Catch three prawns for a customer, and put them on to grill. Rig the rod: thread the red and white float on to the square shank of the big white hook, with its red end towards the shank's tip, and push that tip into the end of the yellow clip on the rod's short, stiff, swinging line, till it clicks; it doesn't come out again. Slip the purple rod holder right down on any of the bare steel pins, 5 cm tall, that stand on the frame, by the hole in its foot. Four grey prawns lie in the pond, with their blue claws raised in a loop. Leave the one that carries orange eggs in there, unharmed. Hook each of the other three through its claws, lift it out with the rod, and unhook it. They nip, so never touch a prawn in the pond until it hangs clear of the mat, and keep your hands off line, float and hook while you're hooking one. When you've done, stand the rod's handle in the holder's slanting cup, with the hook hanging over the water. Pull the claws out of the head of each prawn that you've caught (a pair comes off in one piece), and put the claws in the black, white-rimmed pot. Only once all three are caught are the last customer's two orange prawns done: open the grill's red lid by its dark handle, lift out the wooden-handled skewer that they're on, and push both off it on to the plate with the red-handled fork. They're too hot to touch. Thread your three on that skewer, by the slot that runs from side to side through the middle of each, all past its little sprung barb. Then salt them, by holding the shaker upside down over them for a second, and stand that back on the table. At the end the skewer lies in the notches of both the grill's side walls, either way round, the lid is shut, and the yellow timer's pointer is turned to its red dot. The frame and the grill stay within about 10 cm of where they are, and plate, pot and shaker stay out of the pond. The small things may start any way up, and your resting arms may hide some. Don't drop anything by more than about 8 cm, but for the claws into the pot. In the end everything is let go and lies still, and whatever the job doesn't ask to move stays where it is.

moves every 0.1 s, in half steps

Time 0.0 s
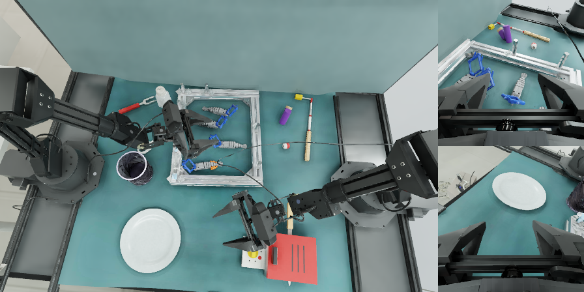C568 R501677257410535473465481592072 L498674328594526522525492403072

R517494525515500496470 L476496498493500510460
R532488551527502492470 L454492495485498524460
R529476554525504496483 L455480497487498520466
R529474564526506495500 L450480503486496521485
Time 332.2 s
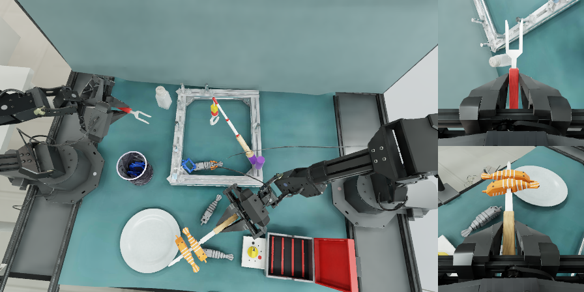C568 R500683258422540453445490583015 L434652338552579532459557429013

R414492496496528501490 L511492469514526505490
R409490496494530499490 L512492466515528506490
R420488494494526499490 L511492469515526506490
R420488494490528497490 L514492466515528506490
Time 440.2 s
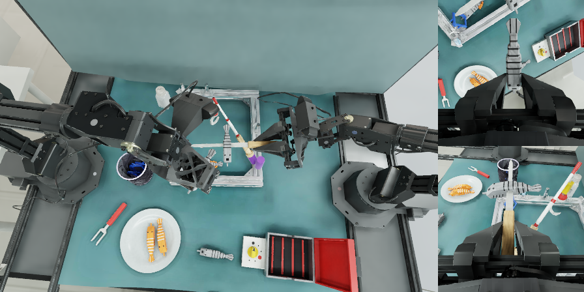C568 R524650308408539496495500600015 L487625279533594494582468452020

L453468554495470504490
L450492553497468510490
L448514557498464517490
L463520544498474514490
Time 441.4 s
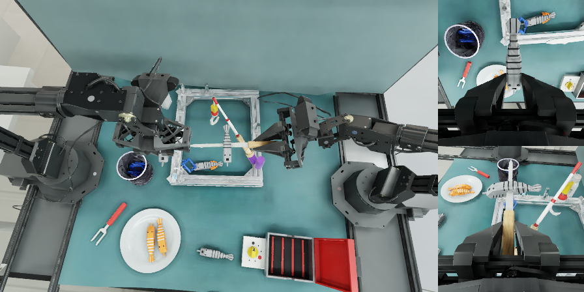C568 R524650308408539496495500600015 L470637297505600502599495490020

L499568521501484527490
L516548518502490519490
L530534510501494512490
L536520508499494506490
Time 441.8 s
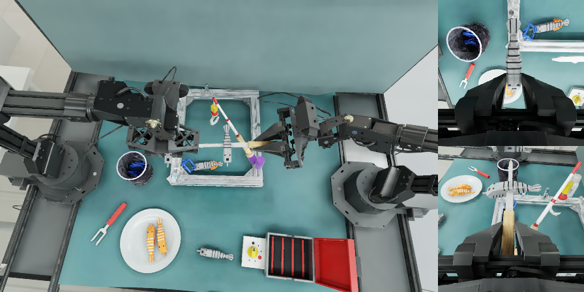C568 R524650308408539496495500600015 L472645298496600503600505494020

L536512508
L528510507
L525508506
L525506506
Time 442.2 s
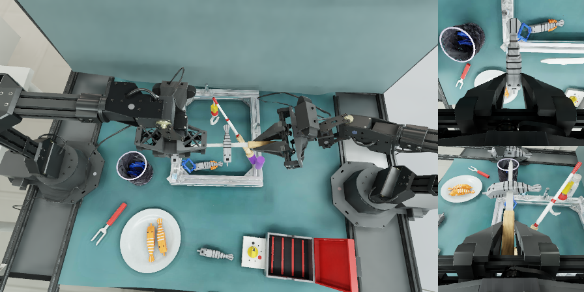C568 R524650308408539496495500600015 L475646298496600502600505494020

L525506506
L526506508
L523506507
L518506507
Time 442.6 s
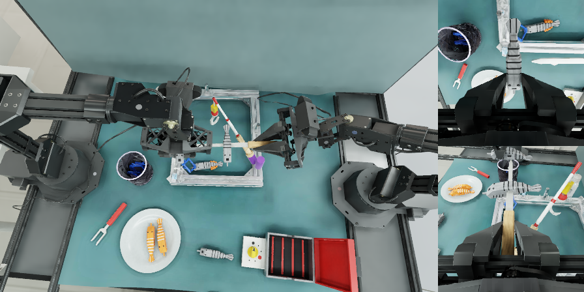C568 R524650308408539496495500600015 L478646298495600502600505495020

L512504506
L509504506
L509504506
L509504506
L509504506
L508504507
L508504507
L508506507
L508504507
L508506507
L508506507
L508506507
L508504507
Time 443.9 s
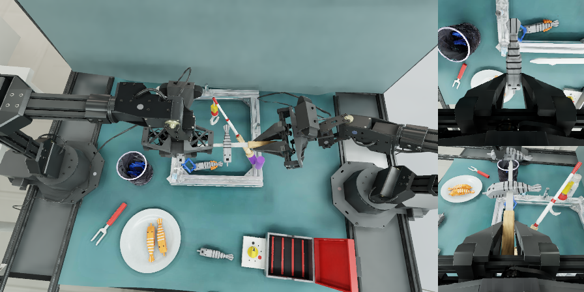C568 R524650308408539496495500600015 L479646298495600502600505495020

L508506507
L506504505
L505502504
L505502504
L504502502
L505504504
L505504504
L502502503
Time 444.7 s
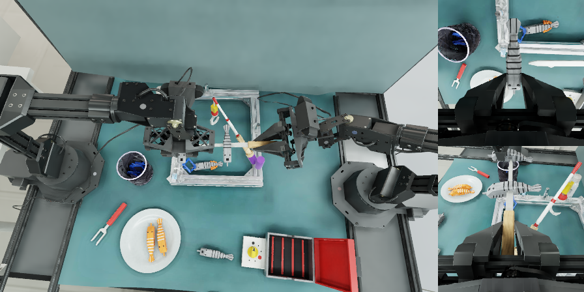C568 R524650308408539496495500600015 L479646299495600502600505496020

hold
L504500502
L504500502
L502500503
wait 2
L511502501500500497490
L517502502500500493490
L521502501500500490490
L521500501500500490490
L520500500500500490490
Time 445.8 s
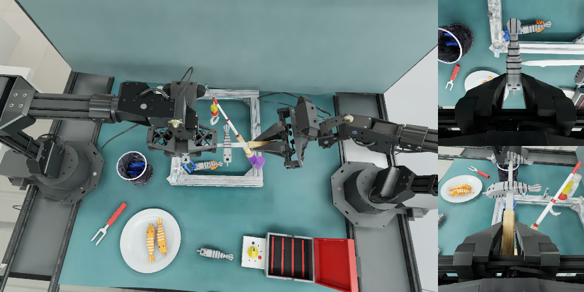C568 R524650308408539496495500600015 L482646299500600502600500496020

L521498501500500490490
L514498499500500493490
L508500501
L504498499
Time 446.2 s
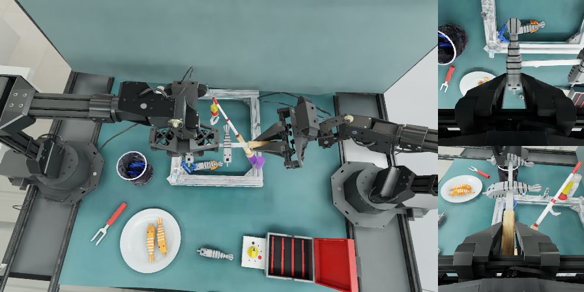C568 R524650308408539496495500600015 L484646299503600502600497496020

L503500498
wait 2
L510498500
L517500499
L524500499
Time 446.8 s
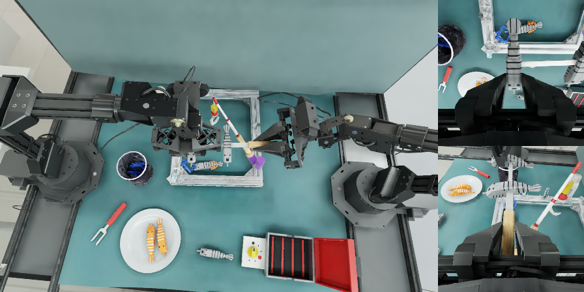C568 R524650308408539496495500600015 L486646299504600502600496496020

L529500498
L529500498498500501490
L530498500
L530500500
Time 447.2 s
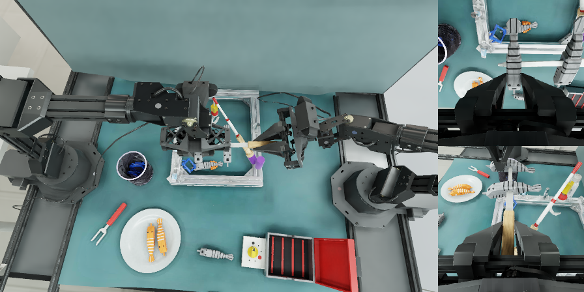C568 R524650308408539496495500600015 L490646299503600502600497496020

L533498500498500501490
L532500498
L529498498
L524500499
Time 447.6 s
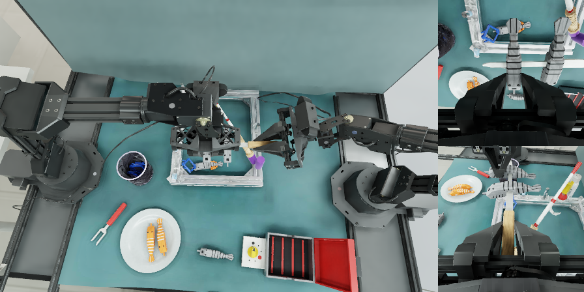C568 R524650308408539496495500600015 L496647299502600501600498497020

L514498499
L513498497
L514500499
L518498497
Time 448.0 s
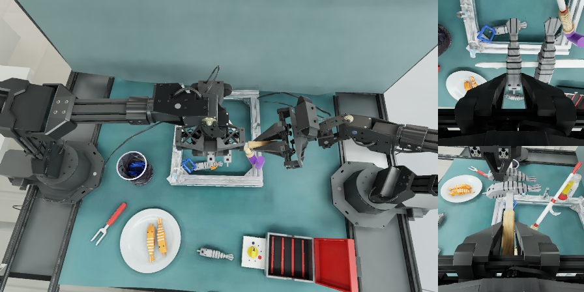C568 R524650308408539496495500600015 L498647299502600501600498497020

L519498498
L513500497
L506498498
hold
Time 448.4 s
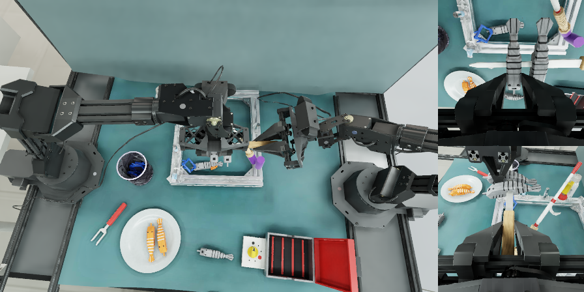C568 R524650308408539496495500600015 L500647299502600501600498497020

hold
hold
L502498499500500500514
L502498499500500500507
hold
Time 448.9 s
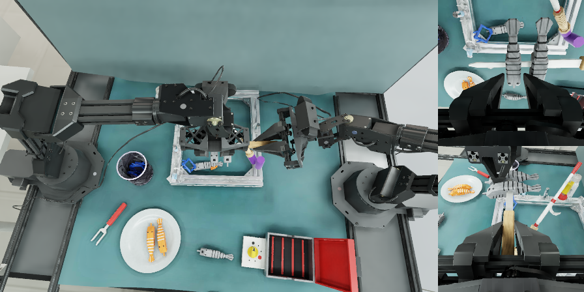C568 R524650308408539496495500600015 L500647299502600501600498497027

hold
hold
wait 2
L497472500
L496444498
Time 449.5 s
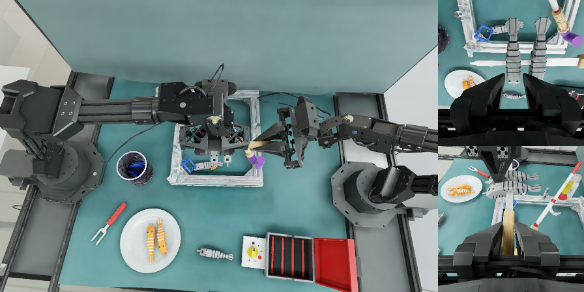C568 R524650308408539496495500600015 L500644299502600501600498497026

L492444483500514497514
L486460468500526500514
L486484453500536500508
L491500442500542497500
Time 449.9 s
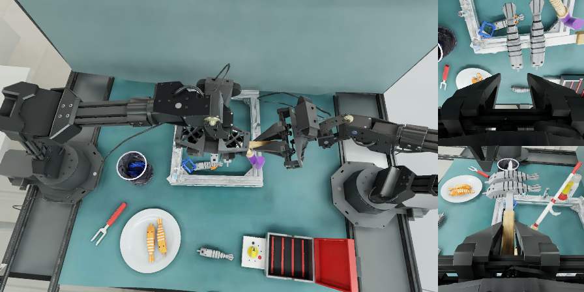C568 R524650308408539496495500600015 L498640294501600500598499482039

L494512439499546496500
L491518442500546497500
L490522444502546499500
L490522444500546497500
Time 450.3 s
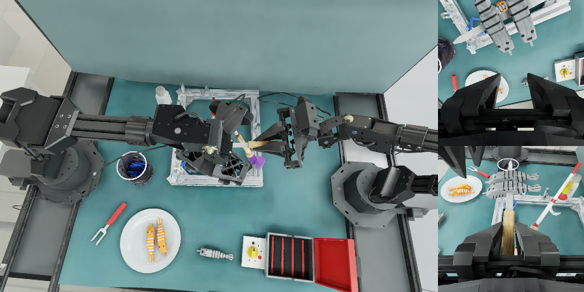C568 R524650308408539496495500600015 L497644284502600500589498455039

L490526444499546498500
L490530444500544500500
L491532446500544500500
L492538443500544500500
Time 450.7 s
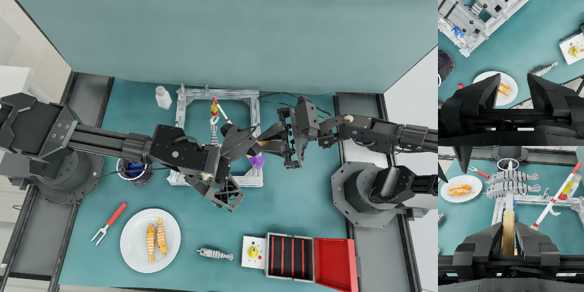C568 R524650308408539496495500600015 L495648275503600498573496432039

L492546443500546500500
L492552443501546502500
L492554443501546502500
L493554445501544502500
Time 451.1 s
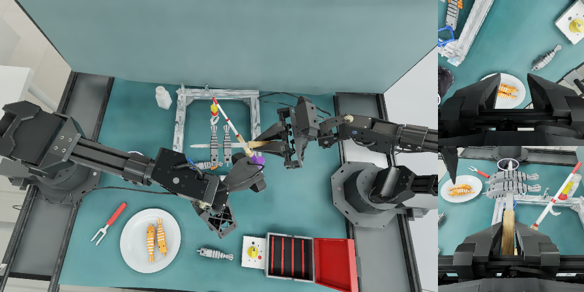C568 R524650308408539496495500600015 L494656265503600497551496414039

L493554445501544502500
L492556443501546502500
L492558443501546502500
L492560443501546502500
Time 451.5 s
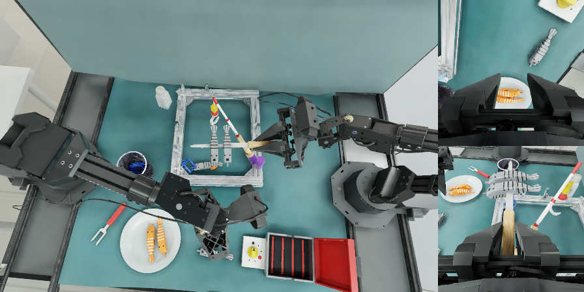C568 R524650308408539496495500600015 L493665256502600496525496403039

L491562446501544502500
L491562446503544500500
L491562449503542500500
L493552455500538500500
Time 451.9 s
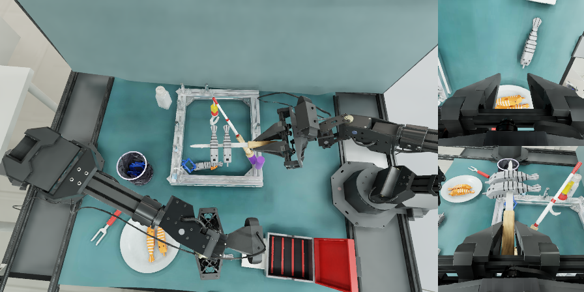C568 R524650308408539496495500600015 L492675247501600496499496400039

L493544465500530500500
L494530479501518502500
L495524486500512500500
L496524488500510500500
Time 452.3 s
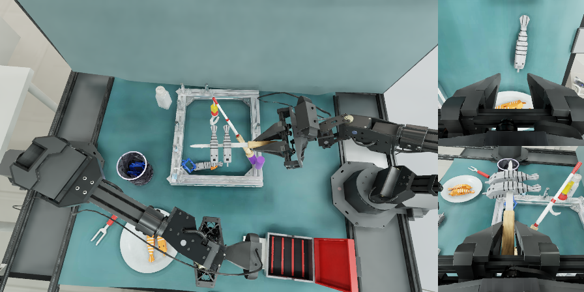C568 R524650308408539496495500600015 L491680244500600496487496401039

L497524490500510500500
L493526490501508502500
L494522492501508502500
L494520492500508500500
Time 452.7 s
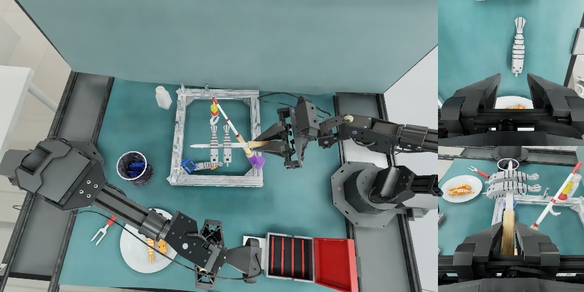C568 R524650308408539496495500600015 L491684243500600496483496401039

L493520490500508500500
L493518490500508500500
L491514494
L492510496
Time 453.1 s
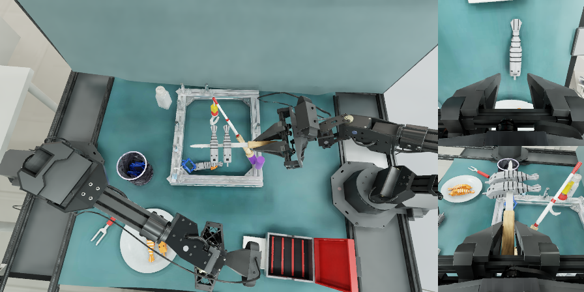C568 R524650308408539496495500600015 L491686242501600496481496402039

L492506499
L492504499
L492504499
L493502498
L493502498
L492504499
L493502498
L492502499
L493502498
L493502498
L493504500
L492502499
L493502498
L493502498
L492502499
L493502498
L494502499
L492504499
L493502498
L492502499
L490504497
L494502499
L493502498
L493502498
L492502499
L493502498
L494502499
L492502496
L494502499
L490520497
L488536497
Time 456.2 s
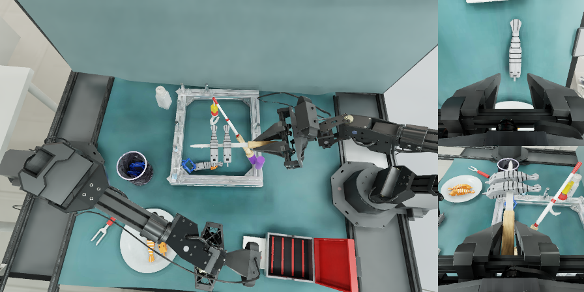C568 R524650308408539496495500600015 L491688242501600496480496402039

L485544497
L486540498
L489528499
L492522499
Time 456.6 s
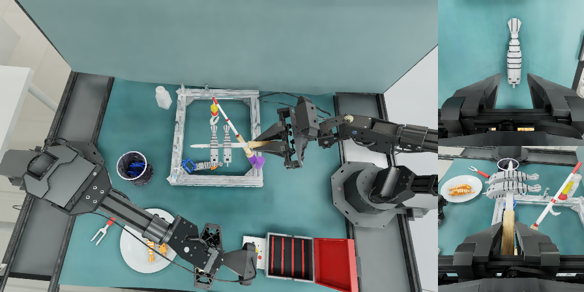C568 R524650308408539496495500600015 L490693241501600496480496402039

L492522499
L492522499
L490522500
L490522500
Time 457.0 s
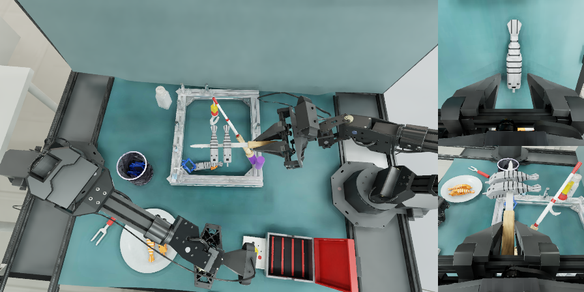C568 R524650308408539496495500600015 L490696241501600496480496402039

L490522500
L490514500
L490510500
L492506499
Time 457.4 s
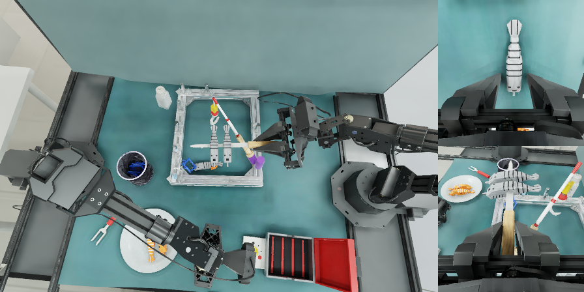C568 R524650308408539496495500600015 L490698241500600496480496402039

L490506500501502502468
L492504499501502502468
L492504499501502502481
L492504499501502502489
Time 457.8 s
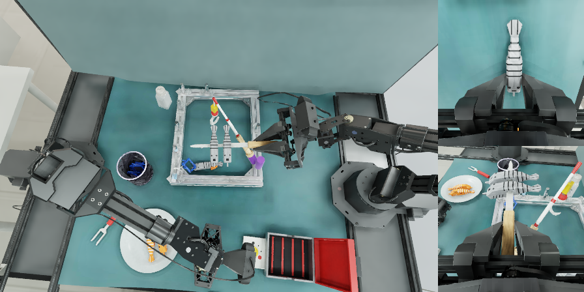C568 R524650308408539496495500600015 L490698241500600496480496402020

L492504499501502502489
L492502499501502502489
L493502498
L493502498
L493502498
L493502498
L492502499
L494502499
L494502499
L493504498
L494502499
L494502499
L494504499
L494502499
L494502499
L491468504500496500490
L489436511501490502490
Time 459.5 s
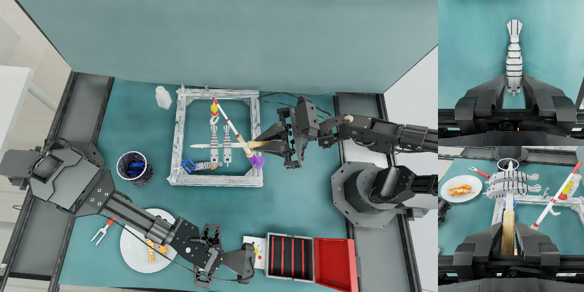C568 R524650308408539496495500600015 L489697242499600497480497402020

L481422527501476502490
L483420543500462497490
L483428553499456496490
L481436565500452497490
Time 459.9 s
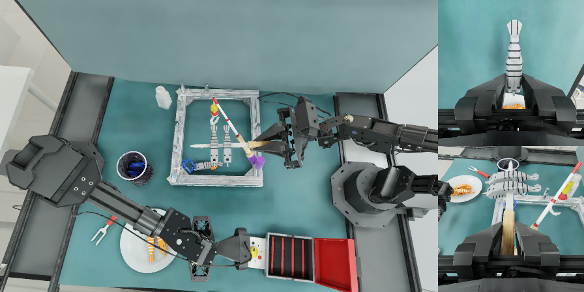C568 R524650308408539496495500600015 L485688247498600499501499400020

L481438567500452497490
L480438566500452497490
L479440564502452496490
L479442564502452496490
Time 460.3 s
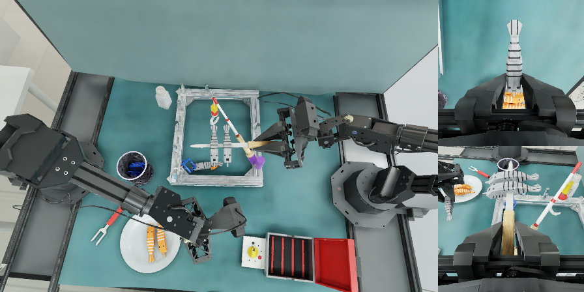C568 R524650308408539496495500600015 L482679256498600500530500404020

L476444564502454499490
L477446565502454499490
L474446565502452499490
L477446565502452499490
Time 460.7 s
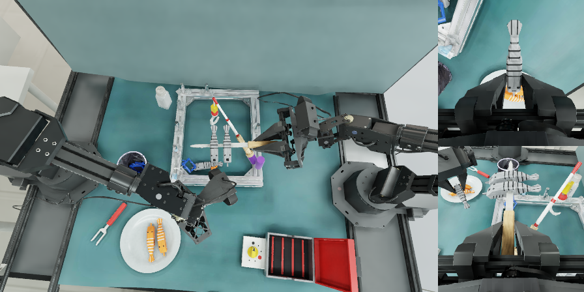C568 R524650308408539496495500600015 L479671266498600501555502417020

L474448565502452499490
L474448565502452499490
L473450563502452499490
L473452563501452502490
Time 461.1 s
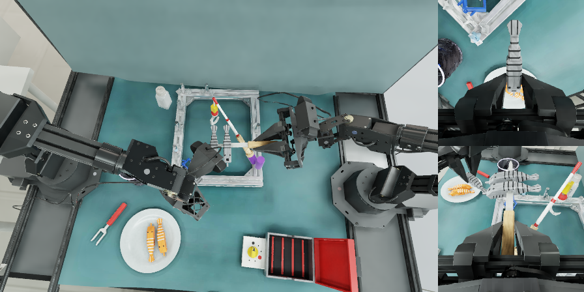C568 R524650308408539496495500600015 L476663275497600501576503435020

L473454563503452500490
L471454565503452500490
L471454565503452500490
L471456565501452502490
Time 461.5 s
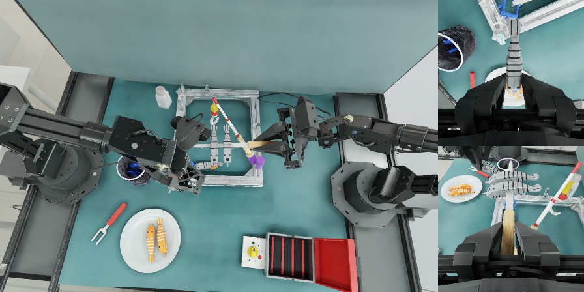C568 R524650308408539496495500600015 L473656285496600502591504460020

L470456563501452502490
L470456563501452502490
L477458563503452500490
L485460562503452500490
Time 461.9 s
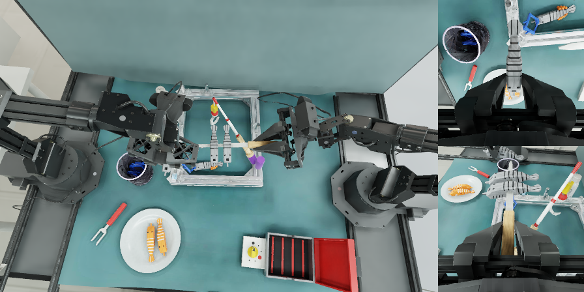C568 R524650308408539496495500600015 L469649295494600502599506487020

L509476541503468500490
L528486524502484499490
L536498510500494497490
L533504507
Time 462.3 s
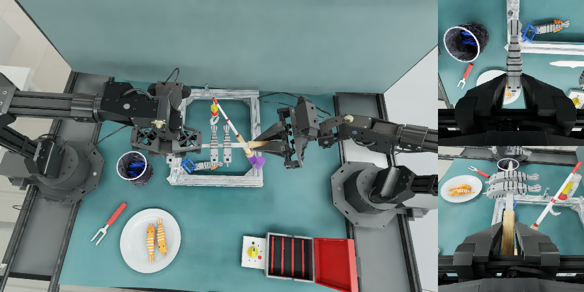C568 R524650308408539496495500600015 L473647299495600502600506496020

L526504508
L523502507
L522502509
L523502507
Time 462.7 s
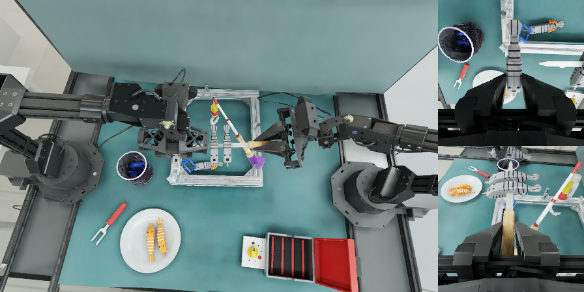C568 R524650308408539496495500600015 L476647299495600502600505496020

L522500509
L522500509
L516500508
L509502508
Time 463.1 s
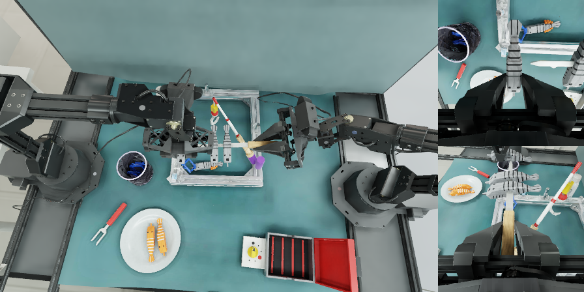C568 R524650308408539496495500600015 L479647299495600502600505496020

L506500508
L506500508
L504500509
L506498508
L504500509
L504500509
L504500509
L503500508
L504500509
L504500509
L504500509
L504500509
L504500509
L503502508
L504500509
L506498508
L504500509
R499498498 L504500509
R499498498498498501490 L503500508
L504500509
L504500509
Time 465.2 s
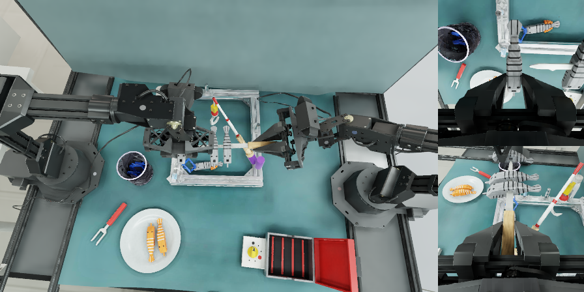C568 R524649307408539495494501600015 L479647299495600502600505496020

L504500509
L504500509
L504500509
L504502509
L504500509
L503500508
L504500509
L504502509
L504500509
L503500508
L503500508
L509502506
L514504502499498496490
L516506501501500494490
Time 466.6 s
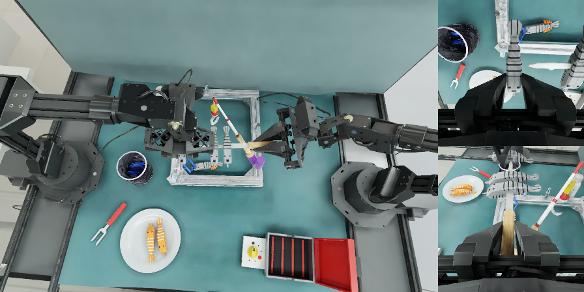C568 R524650308408539494494501600015 L480647299496600502600504496020

L512504503
L507502502
L504504505
L502504503
L502504506
L502504503
L502502503
L502502503
L504502505
L502504503
L502504506
L502504503
L504502505
L502504503
L508502504500498497490
L515500503500498493490
